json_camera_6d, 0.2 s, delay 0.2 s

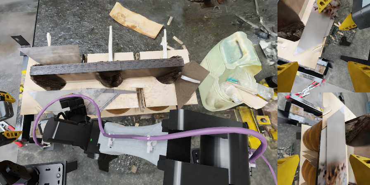R -236 72 555, -60 -26 76, -5 -93 -36, 93. L -373 72 483, 47 3 88, 37 90 -22, 93. Camera 575, 4 -32 -95
{"right": {"position": [-0.236, 0.072, 0.555], "rotation": [-0.799, 0.252, -0.545, -0.049, -0.932, -0.359], "gripper": 0.093}, "left": {"position": [-0.373, 0.072, 0.483], "rotation": [0.800, -0.433, -0.414, 0.372, 0.901, -0.224], "gripper": 0.093}}

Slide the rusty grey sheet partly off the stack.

{"right": {"position": [-0.247, 0.067, 0.553], "rotation": [-0.783, 0.256, -0.567, -0.039, -0.930, -0.365], "gripper": 0.093}, "left": {"position": [-0.360, 0.072, 0.480], "rotation": [0.763, -0.448, -0.466, 0.375, 0.894, -0.246], "gripper": 0.093}}
